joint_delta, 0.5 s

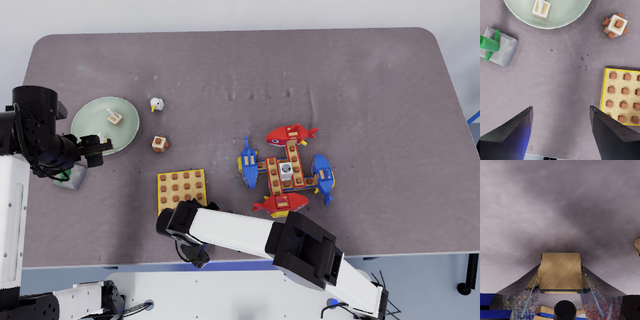R joints 69 131 98 -72 28 -62, 208 26 17, 35 -36 -87, 71 71 0, 31. L joints 5 81 91 -84 0 -7, 277 325 236, 25 2 -97, 21 -98 4, 49. Camera 2 5 866, 41 -1 -91, 0 -100 1

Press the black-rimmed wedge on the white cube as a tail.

R497488507486497500469 L481506472549495499529
